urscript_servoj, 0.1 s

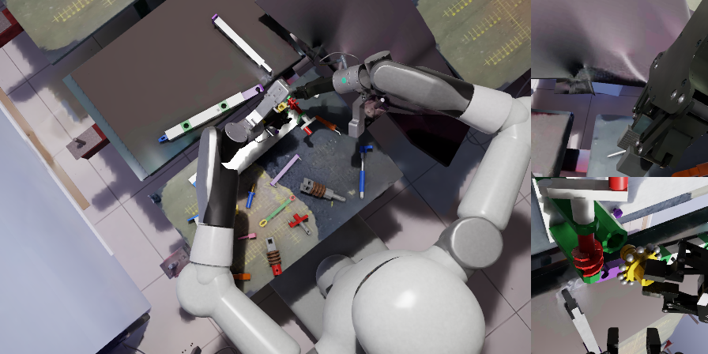R joints 87 67 -85 -95 -35 -43 31, 520 -204 155, 45 50 -74, -6 84 53, 21. L joints -81 8 82 -55 -47 34 -48, 523 -147 113, 6 -71 -70, -100 -10 1, 19. Camera 329 67 1302, 6 -5 -100, -63 -77 0
servoj([1.5226, 1.1638, -1.4842, -1.6576, -0.6040, -0.7581, 0.5341]) # right
rq_move(177) # right
servoj([-1.4175, 0.1344, 1.4314, -0.9622, -0.8122, 0.5944, -0.8398]) # left
rq_move(184) # left

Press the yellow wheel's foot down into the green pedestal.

rq_move(180) # right
servoj([-1.4201, 0.1176, 1.4406, -0.9496, -0.8006, 0.5803, -0.8565]) # left
rq_move(255) # left
